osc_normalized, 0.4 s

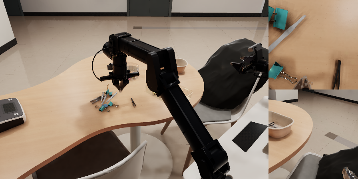R 248 -315 132, 99 -9 -13, -8 -99 6, 88. L 513 236 65, 12 -7 -99, -45 -90 0, 0. Camera -119 709 565, 63 -56 -53, -66 -75 0

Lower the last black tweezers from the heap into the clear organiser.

[0.000, 0.000, 0.000, 0.000, 0.000, 0.000, -1.00, -0.143, -0.097, -0.034, 0.049, 0.097, 0.010, 0.50]
